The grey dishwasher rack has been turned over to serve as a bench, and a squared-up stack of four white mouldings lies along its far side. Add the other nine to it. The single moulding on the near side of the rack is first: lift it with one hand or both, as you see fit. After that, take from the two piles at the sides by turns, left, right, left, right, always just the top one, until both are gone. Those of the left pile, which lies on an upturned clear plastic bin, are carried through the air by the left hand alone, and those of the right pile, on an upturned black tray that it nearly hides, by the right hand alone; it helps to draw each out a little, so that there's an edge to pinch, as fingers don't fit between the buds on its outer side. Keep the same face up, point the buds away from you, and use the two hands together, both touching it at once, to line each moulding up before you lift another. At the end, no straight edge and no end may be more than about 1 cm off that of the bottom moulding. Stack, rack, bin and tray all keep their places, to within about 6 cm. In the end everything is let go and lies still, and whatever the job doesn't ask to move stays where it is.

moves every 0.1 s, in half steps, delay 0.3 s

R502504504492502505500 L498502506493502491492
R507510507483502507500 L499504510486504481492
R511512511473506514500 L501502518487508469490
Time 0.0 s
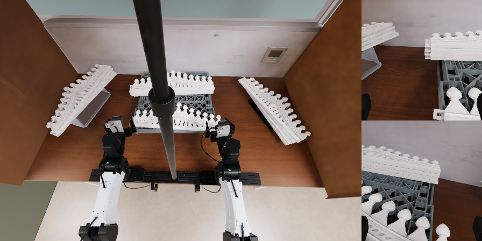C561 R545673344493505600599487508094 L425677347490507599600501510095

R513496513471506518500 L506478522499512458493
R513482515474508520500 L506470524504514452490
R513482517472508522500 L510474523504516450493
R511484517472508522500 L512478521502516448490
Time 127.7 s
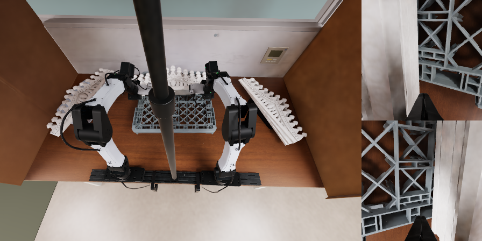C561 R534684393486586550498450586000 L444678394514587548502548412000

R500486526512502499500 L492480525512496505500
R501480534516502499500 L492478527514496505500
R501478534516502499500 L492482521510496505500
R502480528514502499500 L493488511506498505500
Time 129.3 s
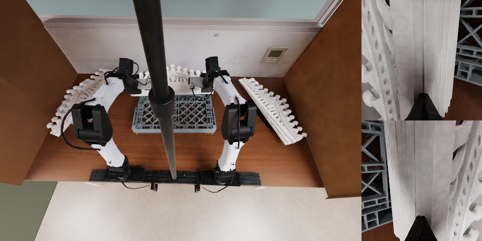C561 R533679403485577562500437577000 L443672401511580559502559419000

R500502496 L502502496
R500504496 L502502496
R500502496 L502502496
R500502496 L502502496
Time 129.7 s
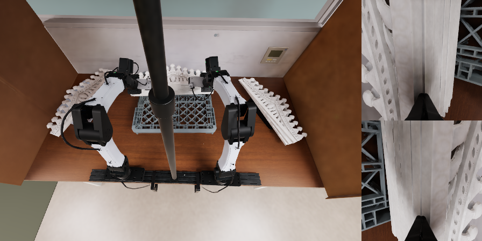C561 R534678404486576563500436577000 L443672401511580559502559419000

R500504496 L502502496
R500502496
R500502496
R500502496
R498500496
hold
R498496498
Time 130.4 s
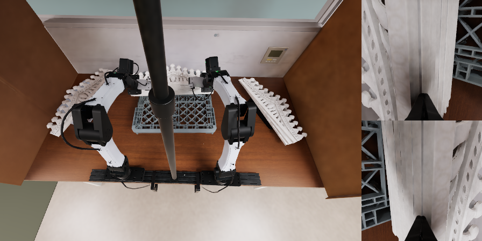C561 R534679404486576563500436577000 L443673401511580559502559419000

R498496498
R499496484 L501498486
R500496470 L502498474
R515492459504504502514 L507494457
R526484456510506501507 L508490449500500498500
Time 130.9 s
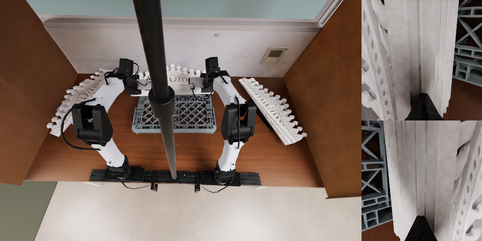C561 R534680403486577562500437578000 L443673400511581558502558419000

R554488468518512503505 L516490447498500498500
R579496482520518504500 L522494450496498498500
R585506489518518505500 L524500454492498499500
R583512489518516503506 L522504454490496499500
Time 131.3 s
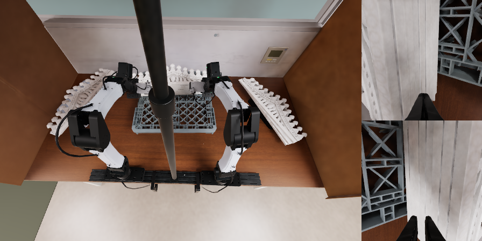C561 R536680397487575565501435576008 L443673393512580558501559419000

R580512491520514504506 L518504454490494499500
R576508492520514504500 L518502454492494499500
R576510494520512504506 L515500461492494501500
R574510496522512504506 L513500465494494500500
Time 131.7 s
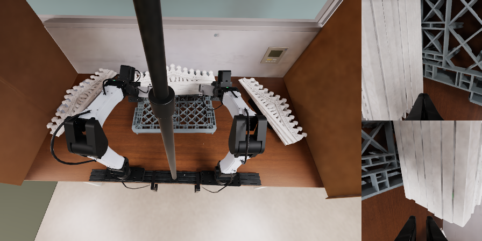C561 R551682396495566575509425566012 L447672386514582555500556417000

R572512496520510502500 L510502471494494500500
R570516498520510500508 L502504480494492500500
R572516502524510498508 L499504488496494500500
R569524504522510498500 L496504494496494502500
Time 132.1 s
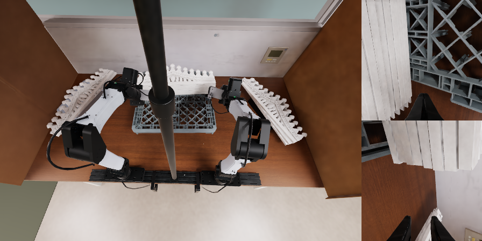C561 R565684397503554584516417553019 L451672380515584553500553415000

R569544508516510499508 L498504494496494502500
R569560514514510497508 L498504494498494502500
R563560513512508497500 L498502496
R562562519511510493509 L496502498
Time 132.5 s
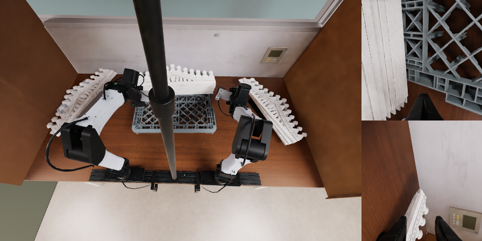C561 R580682399513535593516407533031 L451672378514584552501552415000

R561560529515512491509
R550562526511510493500
R549568534509514491500
R552556548517518489500
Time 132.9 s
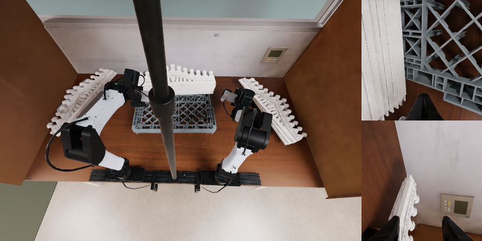C561 R590686403520522596513403519041 L451672378513585552502552415000

R550548550515518489500
R541546561515518491500
R532540572517518489500
R526540572517518491500
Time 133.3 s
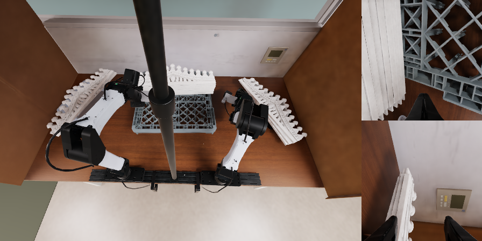C561 R597695409526510596508401509043 L451672378512585552503552415000

R522546570510514495500
R524540572506510498500
R522524552504506498500
R520522549
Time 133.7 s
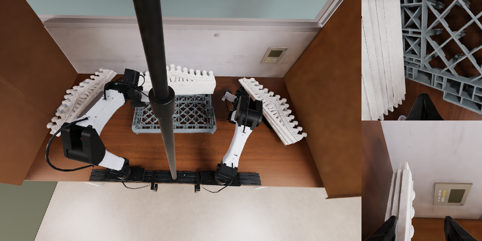C561 R603701419534499594502400499043 L451672378512585552503552415000

R518526547
R518528547
R517528539
R517524535
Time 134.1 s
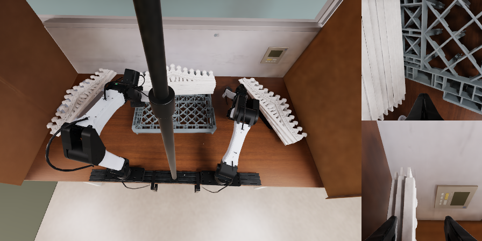C561 R607704429537496593500400496043 L451672378512585552503552415000

R515520531
R510520529
R508520521
R508520521
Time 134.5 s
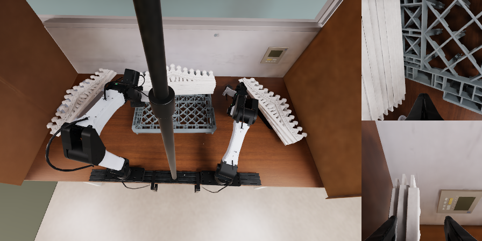C561 R609705433537496593500400496043 L451672378512585552503552415000

R508522521
R510522523
R508522521
R507522515
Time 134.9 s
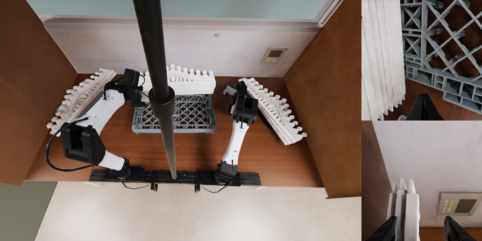C561 R610705436537496593500400496043 L451672378512585552503552415000

R505520512
R505520510
R505520510
R505520510
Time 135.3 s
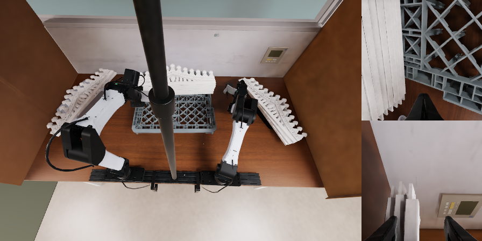C561 R610705438537496593500400496043 L451672378512585552503552415000

R505522510
R502520506
R502512502
hold
R500496502
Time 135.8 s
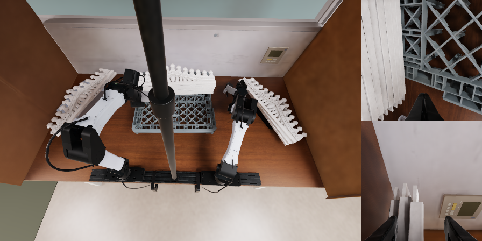C561 R611707439537497593500400496043 L451672378512585552503552415000

hold
hold
hold
hold
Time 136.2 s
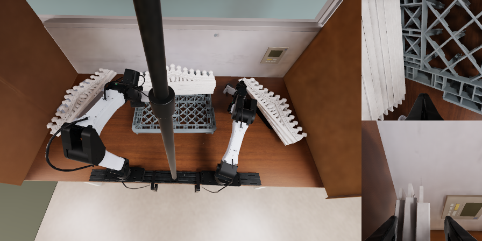C561 R611708439537497593500400497043 L451672378512585552503552415000

R504498502
R506494503
R506494503
R506496502
R506498500
R506500498
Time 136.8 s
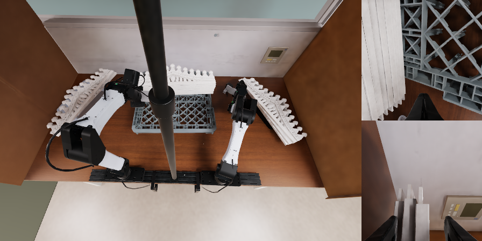C561 R611708439537497593500400497043 L451672378512585552503552415000

R506500498
R506500498
R506500498
hold
hold
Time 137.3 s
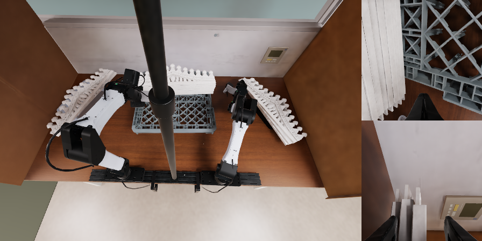C561 R611707440537497593500400497043 L451672378512585552503552415000

hold
hold
R498500500502500500465
R498500500502500500465
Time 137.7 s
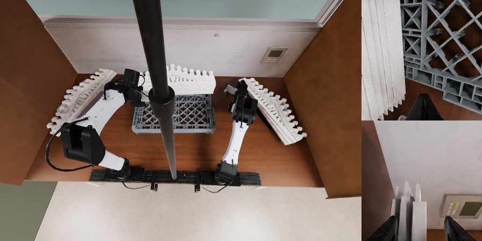C561 R612707439537497593500400497043 L451672378512585552503552415000

R498496500502500500484
R498490502504500502484
R498490502504500502484
R498472502
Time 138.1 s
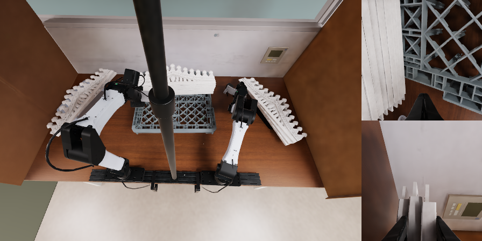C561 R612709439537498593500400498025 L451672378512585552503552415000

R498456502506500502490
R498438502508500503490
R498422500508500503490
R499422486508500503490
R500426472510500501490
R502438456508502497490
R508442447508504495490
R514444455508506495490
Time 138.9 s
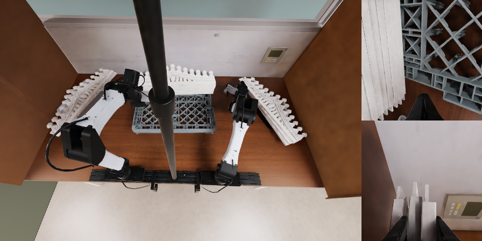C561 R611707439537499593503400498025 L451672378512585552503552415000

R517444466508506495490
R516444475508506495490
R510452481506504496490
R509460485506504496490
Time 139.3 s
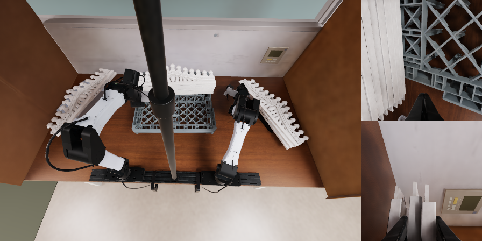C561 R610706432536499593504400498025 L451672378512585552503552415000

R509466487505504494490
R511466489505504494490
R511472489503504494490
R509478489503504494490
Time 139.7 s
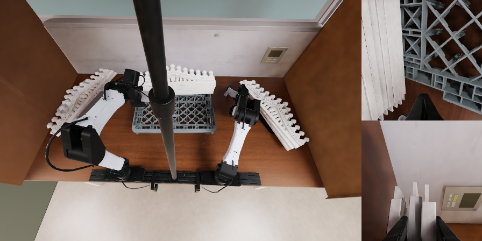C561 R611706431536499593504400497025 L451672378512585552503552415000

R511484489503504494490
R509490491502504494490
R509492491500504494490
R509494491500504494490
R509494491500504494490
